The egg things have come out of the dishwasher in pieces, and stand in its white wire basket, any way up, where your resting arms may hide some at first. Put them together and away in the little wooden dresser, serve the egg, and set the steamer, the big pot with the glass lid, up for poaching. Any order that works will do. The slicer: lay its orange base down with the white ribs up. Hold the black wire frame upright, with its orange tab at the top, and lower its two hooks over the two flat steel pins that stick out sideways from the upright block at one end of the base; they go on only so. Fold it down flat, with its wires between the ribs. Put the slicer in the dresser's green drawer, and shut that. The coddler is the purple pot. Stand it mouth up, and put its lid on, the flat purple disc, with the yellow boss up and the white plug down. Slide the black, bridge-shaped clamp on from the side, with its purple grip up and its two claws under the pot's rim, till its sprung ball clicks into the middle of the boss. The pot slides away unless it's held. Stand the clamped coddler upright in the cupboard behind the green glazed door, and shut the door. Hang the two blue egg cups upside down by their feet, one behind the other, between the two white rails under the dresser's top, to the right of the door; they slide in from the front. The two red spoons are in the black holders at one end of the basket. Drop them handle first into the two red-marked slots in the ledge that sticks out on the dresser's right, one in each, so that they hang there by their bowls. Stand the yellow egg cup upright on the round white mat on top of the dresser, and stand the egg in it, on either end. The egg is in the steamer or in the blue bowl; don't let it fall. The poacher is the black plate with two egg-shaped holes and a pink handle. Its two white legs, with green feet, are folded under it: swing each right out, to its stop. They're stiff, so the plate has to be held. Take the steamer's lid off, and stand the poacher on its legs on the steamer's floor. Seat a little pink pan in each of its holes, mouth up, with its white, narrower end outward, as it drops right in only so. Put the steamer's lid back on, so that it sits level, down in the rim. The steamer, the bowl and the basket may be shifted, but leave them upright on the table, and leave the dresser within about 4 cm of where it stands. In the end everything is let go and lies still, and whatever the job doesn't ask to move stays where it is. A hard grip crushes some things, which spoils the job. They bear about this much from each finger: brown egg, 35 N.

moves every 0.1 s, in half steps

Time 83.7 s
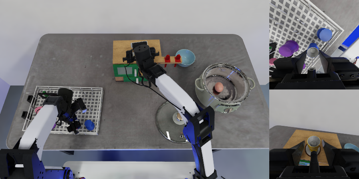C563 R506676390483545588598501518059 L428719310500600501551501414044

R514476425 L500456500
R511470417494500516500 L502422503502504499490
R507472432488504532500 L506402505503506498490
R501502448474506550500 L530430526515528490490
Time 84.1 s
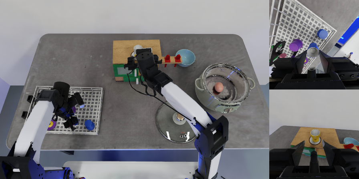C563 R506672376478548585597513518059 L428706312501600503547502412044

R494520453460506562500 L553468546522548482490
R493522454453510569500 L573490567533564477490
R493518451450512568500 L579490579540568477490
R491514445446514566500 L584486576544572479490
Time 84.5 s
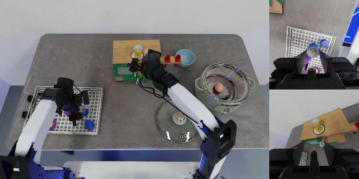C563 R504675368460557572584554503059 L440704323517597518513516402044

R492512442441516565500 L588482571545574481490
R494510439437518563500 L590474567549574483490
R496508437435520561500 L592470563552574484490
R498504433432522557500 L593464555556574486490
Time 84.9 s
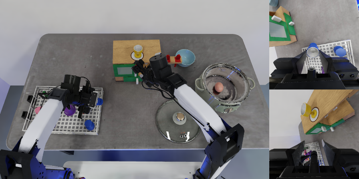C563 R503677357443563553556577469059 L456701334538587532473543414044

R500498432428522554500 L593460547557572487490
R500494430426522551500 L593454540560572488490
R502492428422522549500 L591450534563570489490
R503488427420522546500 L592446524565570489490
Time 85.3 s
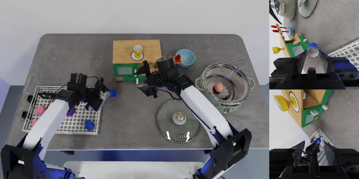C563 R502676345429562533526566430059 L472695341559571539446570453044

R505486426417522542500 L593442519566568491490
R503490452447514525500 L589440509569566491490
R503494476475508510500 L586438501572564492490
R504498492492504503500 L576442494569556491490
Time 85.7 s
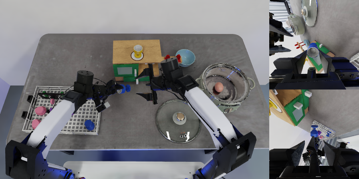C563 R502675338422559521511546412059 L487686342577552536441581508044

R504498495 L566448491562550491490
R502498496 L540464494537530494490
R503498498 L519476499519512496490
R503498498 L506484501508504497490
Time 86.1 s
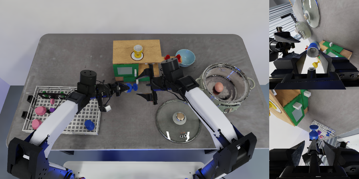C563 R503674338422559521511545411059 L493682341584544532447578534044

L506488501
L504488499
L504488502
L503490501
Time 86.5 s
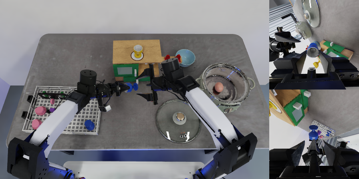C563 R503674338422559521510545411059 L494682341585543532447578535044

L503492501
L502496499
hold
R480516506
R461530514
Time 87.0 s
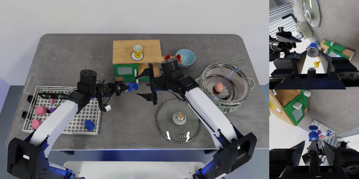C563 R501675338422559521510545411059 L494681341585542532448578535044

R450540520
R450542522503500501500
R464528518
R476520514
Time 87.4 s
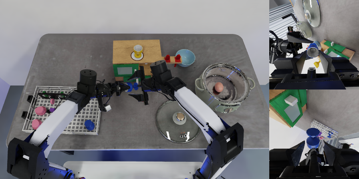C563 R493682340421558520511545411059 L494681341585542532448578535044

R488508508
R496506508
R497504507502502499460
R498504504502502499460
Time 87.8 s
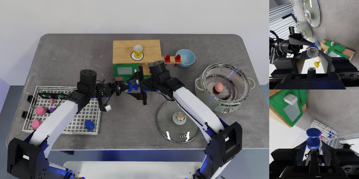C563 R492682341421558520511546412045 L494681341585542532448578535044

R499504506502502499460
R499504506501502497460
R498504504501502497460
R499504503500502500460
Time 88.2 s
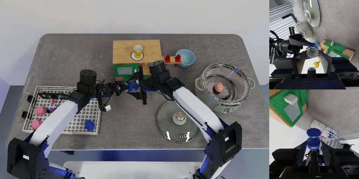C563 R492682341421558520511546412044 L494681341585542532448578535044

R501502504
R501502504
hold
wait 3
L502500499500500500516
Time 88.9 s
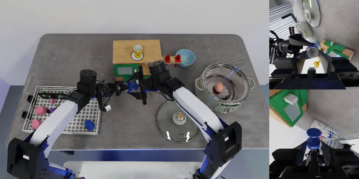C563 R492682341421558520511546412044 L494681341585542533448578535044

L502500499500500500516
L502500499500500500514
R498496494
R498496494 L498504501
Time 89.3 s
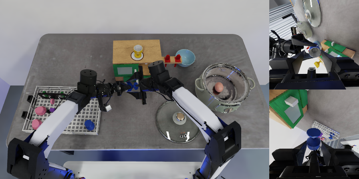C563 R492683342422559522509546411044 L494681341585542532448578536058

R498496494 L498504501
R498496494 L498502501
R498496494 L466488489496498501500
R499496496 L433474480496496501500
R509506506525494487490 L427482489475482495500
R521516517553490475490 L441506502454470490500
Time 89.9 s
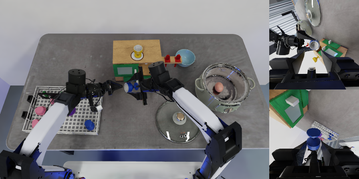C563 R493684342424560525514552416044 L484677339584543535448581525058

R533520531574490463490 L451524514435456484473
R537516533581488459490 L454524522428448479473
R541512535579488453490 L454524525426442478483
R542508537579488448490 L450526527425440476500
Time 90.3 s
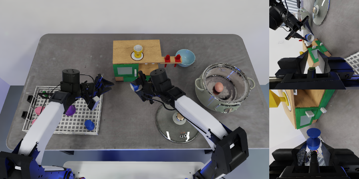C563 R501689346437562547537577448044 L476680342578548540459588474031

R544510540576490445490 L449528525427440475500
R545510544574492442490 L451528524429438474500
R544512550571494437490 L452528521430436473500
R541510552568496434490 L450528520432436472500
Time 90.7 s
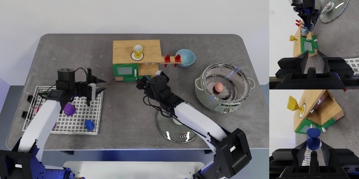C563 R509693353455556569568572485044 L467684346570554546492571430031

R540514555563498430490 L448528519432434469500
R539522556559500428490 L448526516435434469500
R541522552553504425490 L448526516437432468500
R542520547549508423490 L449524514438432467500
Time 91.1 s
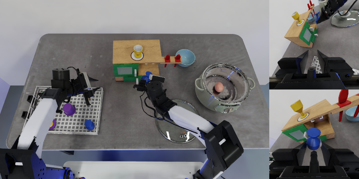C563 R516699362478545586593536505044 L459688349562560551535536414031

R541514535539510430490 L447526512440430466500
R541512525531512435490 L446524510443430466500
R526502513519508460490 L446524510445428465500
R512496506510504483490 L446522510447428466500
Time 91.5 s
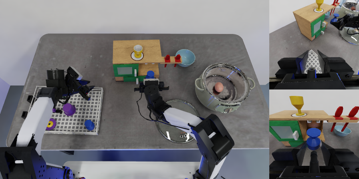C563 R521702366495535593600502505044 L450692350553566553573496432031

R502492503505502497490 L447522507449426465500
L446522506450426466500
L445522504452424465500
L445522504453424464500
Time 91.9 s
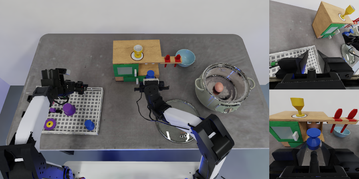C563 R522701366496534594600501504044 L441695350544572554590462477031

L445522501456422465500
L445520501457422466500
L444520500459420465500
L443522498460420467500
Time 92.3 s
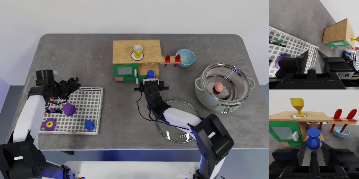C563 R522701366496534594600501504044 L432698350535577554576443531031

L443522495463418467500
L443520495463418467500
L444520493466416468500
L443522491466416468500
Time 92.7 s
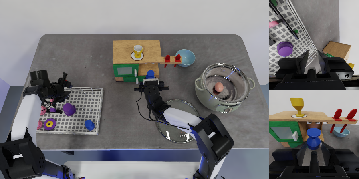C563 R522701366496534594600501504044 L423701349527581552536442573031

L442520489468416468500
L442520486470414470500
L444520485472414470500
L443520484472412470500
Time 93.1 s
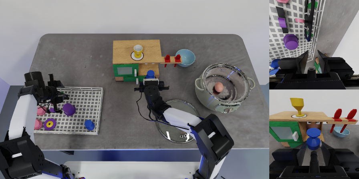C563 R522701366496534594600501504044 L414703347518586548481455587031

L441520482474412472500
L442520479474412472500
L444520478476410473500
L444520475477410474500
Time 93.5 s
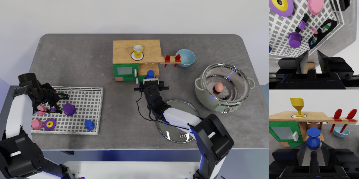C563 R522701366496534594600501504044 L405706343511589544431475568031

L446518471479410476500
L445518470479410476500
L447518469480408475500
L448520467481408476500
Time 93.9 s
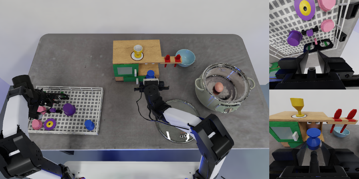C563 R522701366496534594600501504044 L396708339504592538403495522031

L467514477486440487500
L483510485492472496500
L492506491496492501500
L493506493494496502500
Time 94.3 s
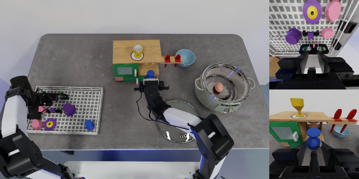C563 R522701366496534594600501504044 L394708338501593536400500504031

L493506493
L493508493
L495506493
L498504497
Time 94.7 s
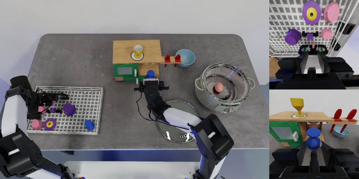C563 R522701366496534594600501504044 L393709337500594534400499503031

L498504497
hold
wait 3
R499500520 L498524508
R498500540497498499490 L500550517
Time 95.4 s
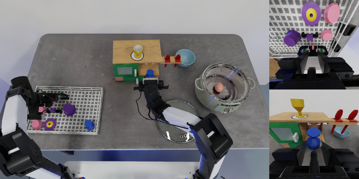C563 R521700369496533594600501504044 L393712337500595532400500503031

R499502544 L500562524
R502504538 L498558528
R498506518 L497540524
R497506507 L500526517
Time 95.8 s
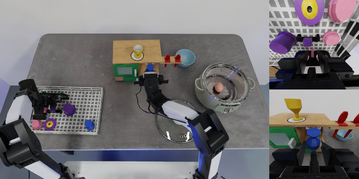C563 R521700375496534594600501504044 L392723340500595532400500503031

R497506499 L501508512
R497504499 L500502507
R500504500 L501498504500500500470
R499504498 L502498503500500500470
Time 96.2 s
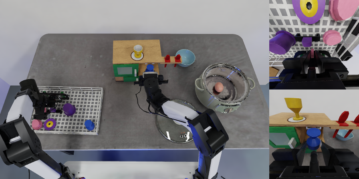C563 R521700375496535594600501504044 L392723341500595532400499503013

L502498503500500500483
L501500502500500500493
L501500502500500500493
L501500502500500500493
L501486502
L500474500
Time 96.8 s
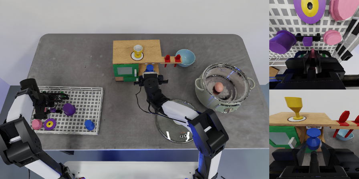C563 R521701375496535594600501504044 L393723341500595532400499503009

L500436500
L500402500
L500410500
L501440497
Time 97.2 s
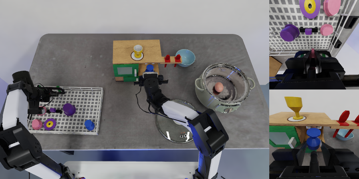C563 R521701375496535594600501504044 L392708342499595532400498503009

L503476493
L502488496
L500492500
L498490501
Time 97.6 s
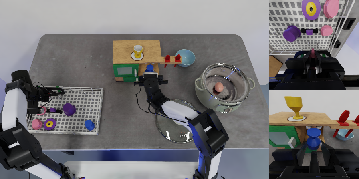C563 R521701375496535594600501504044 L393707341500595531400499503009

L498490501
L498492501
L499494503
L501496502
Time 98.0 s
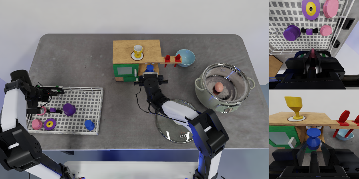C563 R521701375496535594600501504044 L392707341500595531400499502009

L501496502
hold
R500500507
R499500513
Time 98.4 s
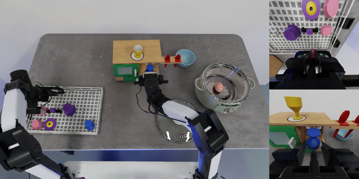C563 R521701375496535594600501504044 L393706341500595532400499503009

R499500513
R499502513
R497502514
R499502516
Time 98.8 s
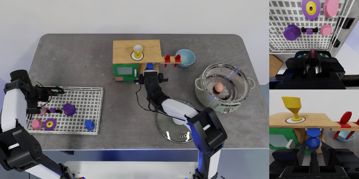C563 R521701377496535594600501504044 L393706341500595532400499503009

R499502516
R497500517
R496500515
R497502514
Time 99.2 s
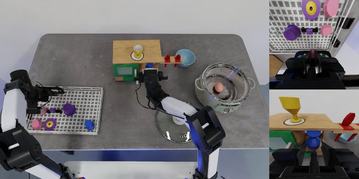C563 R521700380496535594600501504044 L393706341500595532400499503009

R499502516
R500502510
R499502506
R497502502
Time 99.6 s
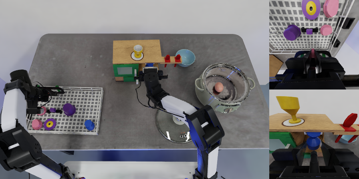C563 R521700381496535594600501504044 L393706341500595532400499503009

R497502502
hold
hold
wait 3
R500500510
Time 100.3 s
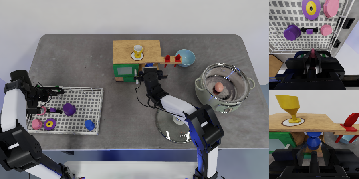C563 R521701382496535594600501504044 L393706341500595532400499503009

R500500522
R501502526
R501502526
R499502513
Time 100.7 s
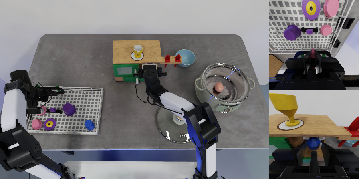C563 R521701386496535594600501504044 L393706341500595532400499503009

R501502504
R501500502500500500514
R501500502500500500511
R501500502500500500509
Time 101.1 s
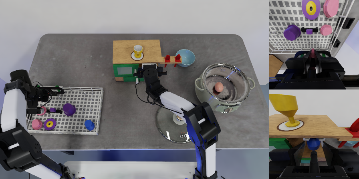C563 R521701387495535594600501505053 L393706341500595532400499503009

hold
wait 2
R501502470
R502504440
R504480429
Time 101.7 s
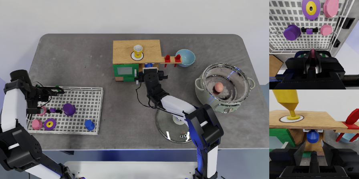C563 R521702380495537593600499506053 L393706341500595532400499503009

R505454433501502502500
R527418457497504499500
R545400477491504494500
R587430496477506484500
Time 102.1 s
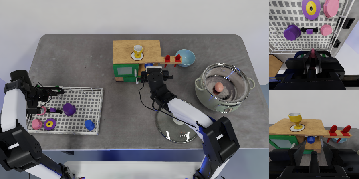C563 R526686373497539592600499504053 L393706341500595532400499503009

R619472503465504478500
R644512493453502474500
R646516479451500478500
R643506460451500485500
